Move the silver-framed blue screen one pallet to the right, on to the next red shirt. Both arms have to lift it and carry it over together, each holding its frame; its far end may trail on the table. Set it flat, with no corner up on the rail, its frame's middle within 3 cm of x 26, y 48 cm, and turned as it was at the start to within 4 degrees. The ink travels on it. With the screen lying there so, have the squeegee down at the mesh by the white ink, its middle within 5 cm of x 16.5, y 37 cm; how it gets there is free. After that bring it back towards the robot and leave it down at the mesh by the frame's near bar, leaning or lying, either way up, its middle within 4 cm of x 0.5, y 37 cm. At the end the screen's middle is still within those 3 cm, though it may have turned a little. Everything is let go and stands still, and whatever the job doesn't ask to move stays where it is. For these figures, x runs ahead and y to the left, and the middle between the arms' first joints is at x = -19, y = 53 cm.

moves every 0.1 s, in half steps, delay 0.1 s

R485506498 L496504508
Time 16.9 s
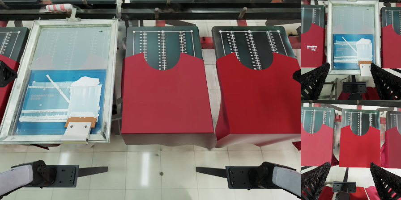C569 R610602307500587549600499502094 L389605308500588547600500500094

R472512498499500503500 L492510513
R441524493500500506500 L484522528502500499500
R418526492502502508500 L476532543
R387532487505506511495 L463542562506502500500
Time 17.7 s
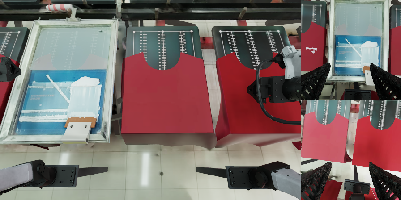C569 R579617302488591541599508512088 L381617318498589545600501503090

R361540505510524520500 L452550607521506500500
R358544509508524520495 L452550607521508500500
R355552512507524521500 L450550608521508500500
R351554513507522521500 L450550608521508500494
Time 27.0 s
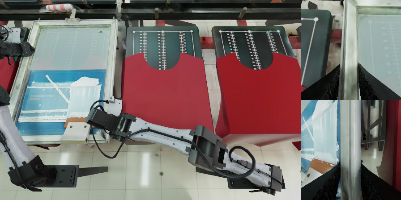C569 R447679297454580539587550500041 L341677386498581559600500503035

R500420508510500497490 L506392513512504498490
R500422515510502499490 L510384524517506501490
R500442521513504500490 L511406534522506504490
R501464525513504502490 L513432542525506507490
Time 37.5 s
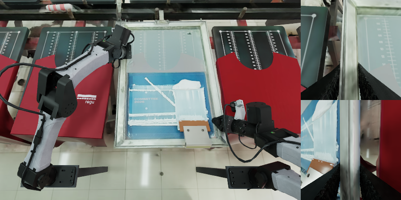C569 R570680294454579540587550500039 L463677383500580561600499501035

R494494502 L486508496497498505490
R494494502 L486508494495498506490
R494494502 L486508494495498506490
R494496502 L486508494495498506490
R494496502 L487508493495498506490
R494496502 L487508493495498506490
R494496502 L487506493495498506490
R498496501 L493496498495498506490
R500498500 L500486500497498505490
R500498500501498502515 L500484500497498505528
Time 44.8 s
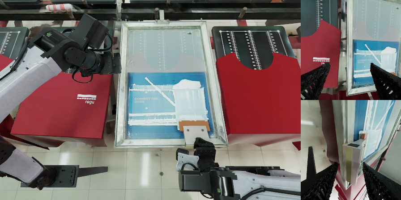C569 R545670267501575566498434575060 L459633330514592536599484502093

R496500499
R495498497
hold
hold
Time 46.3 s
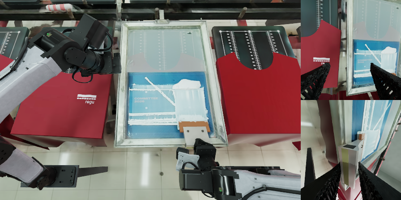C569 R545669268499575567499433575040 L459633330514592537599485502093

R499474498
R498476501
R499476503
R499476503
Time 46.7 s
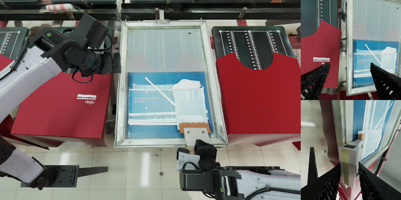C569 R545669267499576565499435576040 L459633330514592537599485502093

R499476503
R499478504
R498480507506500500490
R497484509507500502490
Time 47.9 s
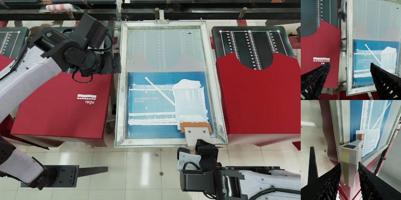C569 R545666267500576564499436576040 L459633330514592537599485502093

hold
hold
R497502499
hold
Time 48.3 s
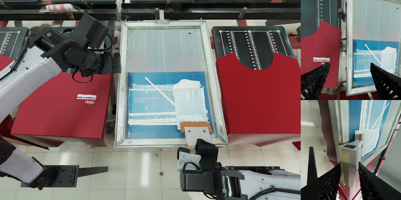C569 R545665267500576565499435576040 L459633330514592537599485502093

hold
hold
hold
hold
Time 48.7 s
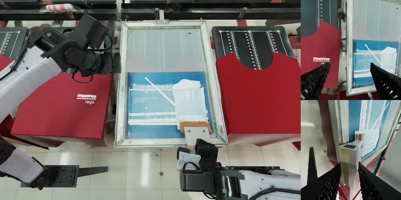C569 R545665267500576565500435576040 L459633330514592537599485502093

hold
R500496515493500498490
R500490527487500498490
R495476558473498500490
R490464574459496502490
R482452589449492503490
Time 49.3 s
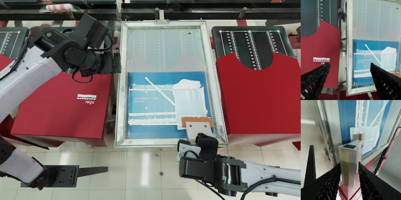C569 R546664275505579561502439579040 L459633330514592537599485502093

R476452591440484504490
R476458585435478501490
R483476574429474495490
R488500554434474496490
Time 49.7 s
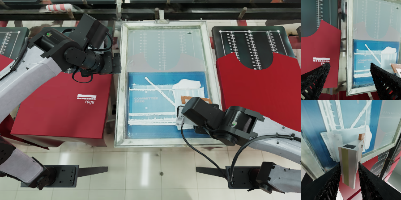C569 R544652297503590544508455589040 L459633330514592537599485502093

R487512538443476499490
R489528520456478501490
R488536514466482504490
R487542504473486506490
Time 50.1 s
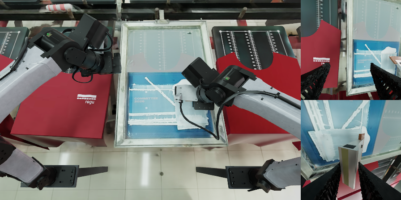C569 R544651310505596528502472596040 L459633330514592537599485502093

R485542498480490508490
R481538493482492510490
R478536490485494511490
R478532490485496513490
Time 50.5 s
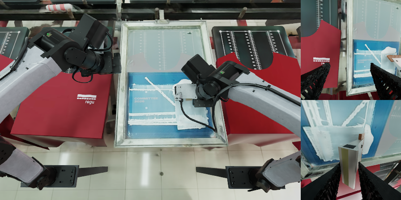C569 R545655312507597524498477597040 L459633330514592537599485502093

R480528489487498512490
R481526487487498512490
R483526486487498510490
R485526484485498511490
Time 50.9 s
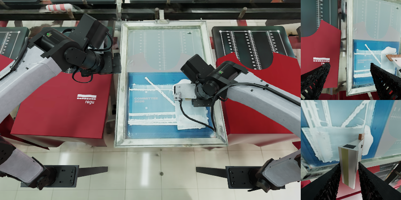C569 R545656313506597524498476597040 L459633330514592537599485502093

R485526484485498511490
R485524484486498509490
R487518485490498507490
R490510488492498507490
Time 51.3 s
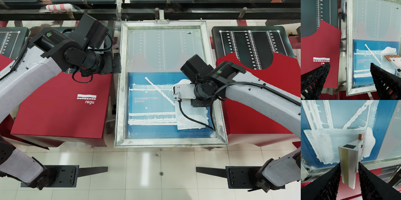C569 R544658312504598520498480598040 L459633330514592537599485502093

R493506492495498504490
R498504492
R502504493
R502502493
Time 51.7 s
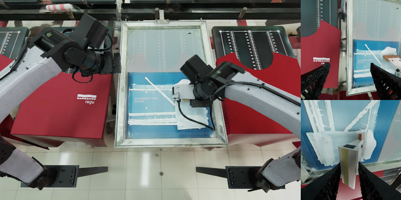C569 R542658312501598519498481598040 L459633330514592537599485502093

R502502493
R504502492
R503502495
R503502495
R501502497
R501502497
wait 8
R502492487504500499490
R501484475508500500490
R504484453519500500490
R504484432527502500490
R502490420534502500490
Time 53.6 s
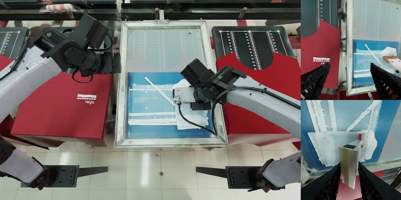C569 R543659308501597523497477597040 L459633330514592537599485502093

R498492427540506502490
R497494438545510505490
R497496442546512507490
R497494444547512509490
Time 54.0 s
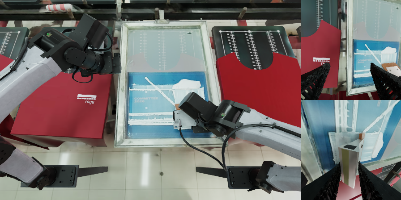C569 R542661294501594534492466594039 L459633330514592537599485502093

R499494444547514510490
R500494448545514511490
R500494452543514512490
R501494462535514512490
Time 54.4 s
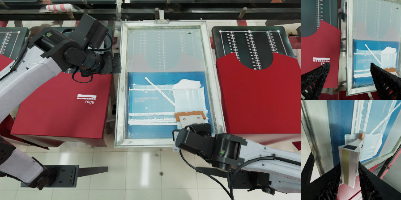C569 R542665280501585553490448585040 L459633330514592537599485502093

R501494468529514514490
R500496479525514513490
R500498485522514510490
R499502496518512509490
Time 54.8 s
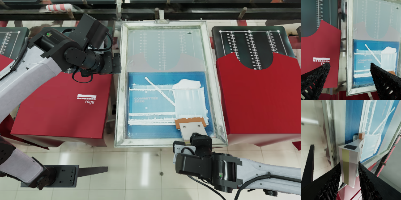C569 R542667272500580561492440579039 L459633330514592537599485502093

R501506502513512508490
R502504506511510507490
R502502506509508508490
R500498506506508506514
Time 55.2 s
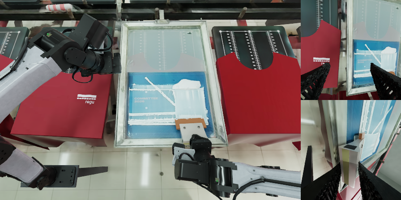C569 R542668272500577564494436577039 L459633330514592537599485502093

R500494508506506506505
R500492508504506507512
R500492508502506506500
R499480498502504506510
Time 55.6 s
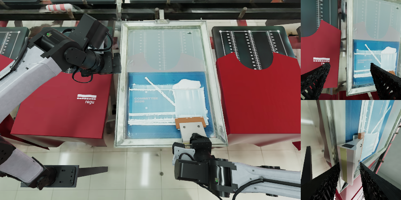C569 R542668272500576565495435576048 L459633330514592537599485502093

R499470484502504506507
R500452466500504506513
R502436451500504506510
R501416437500504508519
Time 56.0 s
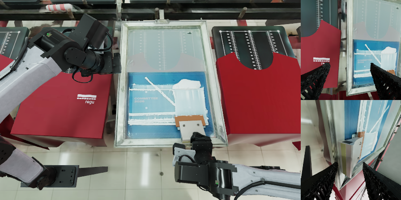C569 R542666270501576566493435575062 L459633330514592537599485502093

R501396435504508511514
R503402449506510513513
R510416465505512511507
R517442488507512508500
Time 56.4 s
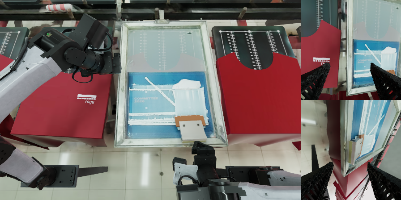C569 R540656259499577564492436577083 L459633330514592537599485502093

R512454498507510508500
R505462503507508510500
R497464503506506513500
R490464503507504515500
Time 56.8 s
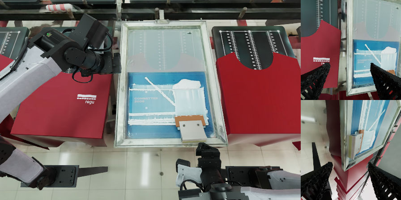C569 R543654258504577564493436577085 L459633330514592537599485502093

R489464504507504515500
R490468503506502513500
R495476506505502509500
R499486509506500505500
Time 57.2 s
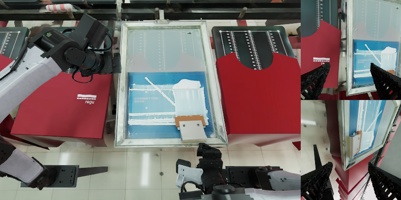C569 R542651257501577564497436577085 L459633330514592537599485502093

R498492507507500502500
R497496505
R497498503
R499500503
